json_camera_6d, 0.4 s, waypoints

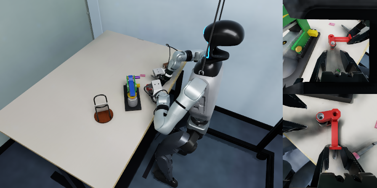R 109 -56 1193, -49 69 53, -28 -70 66, 25. L 67 -14 1120, -26 -26 93, 96 -20 22, 35. Camera 843, 1 -69 -73
{"right": {"position": [0.109, -0.056, 1.193], "rotation": [-0.828, -0.168, -0.535, -0.282, -0.700, 0.656], "gripper": 0.025}, "left": {"position": [0.067, -0.014, 1.120], "rotation": [-0.131, -0.946, -0.297, 0.956, -0.200, 0.215], "gripper": 0.035}}

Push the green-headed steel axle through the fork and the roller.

{"right": {"position": [0.114, -0.065, 1.186], "rotation": [-0.829, -0.167, -0.534, -0.282, -0.700, 0.656], "gripper": 0.037}, "left": {"position": [0.051, -0.011, 1.056], "rotation": [-0.224, -0.869, -0.442, 0.933, -0.323, 0.160], "gripper": 0.037}}
